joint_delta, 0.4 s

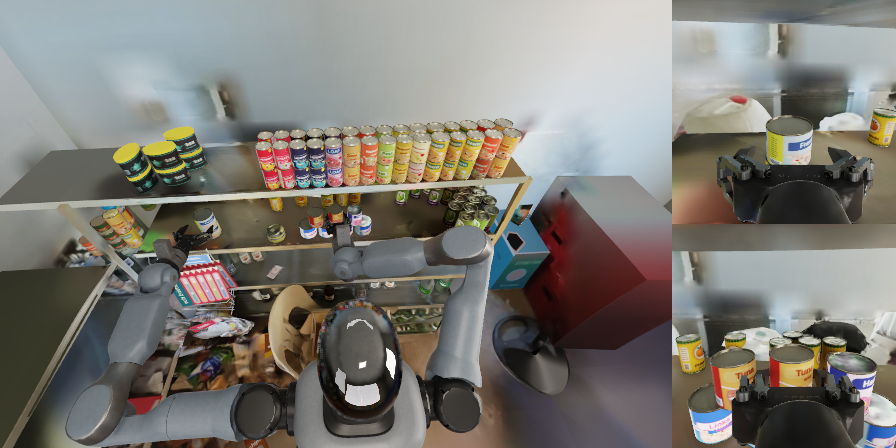R joints -121 -73 88 105 127 21 64, 661 23 103, 96 10 -25, 10 -100 0, 59. L joints 137 -1 -109 -89 -88 16 7, 639 550 105, 96 -8 -26, -8 -100 0, 99. Camera -127 27 923, 67 0 -74, -4 -100 -3

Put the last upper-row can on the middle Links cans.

R478499507498480498517513 L517570515568484471497501
